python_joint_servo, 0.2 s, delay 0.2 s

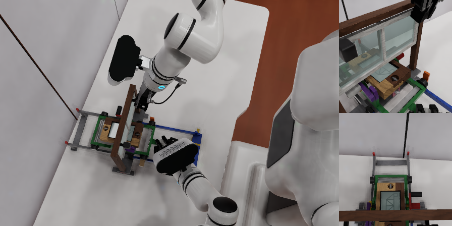R joints 87 86 36 87 70 -76 -100, 397 -41 192, 34 3 -94, 9 -100 0, 14. L joints -56 -90 11 -105 30 54 62, 323 14 74, 56 -54 -64, -69 -73 1, 13. Camera 227 260 949, 11 -36 -93, -96 -29 0
right.servo_j([1.510, 1.506, 0.622, 1.513, 1.226, -1.322, -1.742])
right.gripper.move(0.014)
left.servo_j([-0.978, -1.572, 0.201, -1.840, 0.516, 0.941, 1.075])
left.gripper.move(0.013)

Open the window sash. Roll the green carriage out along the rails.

right.gripper.move(0.007)
left.servo_j([-1.027, -1.529, 0.163, -1.729, 0.510, 0.783, 1.012])
left.gripper.move(0.007)
